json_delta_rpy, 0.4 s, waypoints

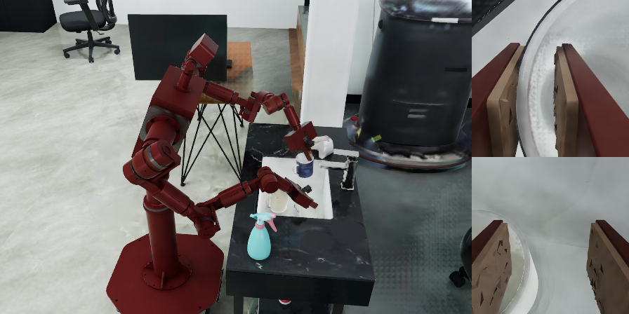R 688 -84 -30, 72 23 -66, 42 -90 14, 30. L 676 102 76, 46 -25 -85, -65 -75 -13, 9. Base. Camera 516 -1555 1193, -8 82 -56, 99 10 0

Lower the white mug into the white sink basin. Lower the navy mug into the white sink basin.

{"right": {"position": {"x": -31.6, "y": -72.6, "z": 71.5}, "rotation": {"roll": 7.3, "pitch": -5.6, "yaw": -10.0}, "grip": 0.60}, "left": {"position": {"x": 17.6, "y": -25.0, "z": -75.1}, "rotation": {"roll": -0.1, "pitch": -0.1, "yaw": -0.2}, "grip": 0.00}}
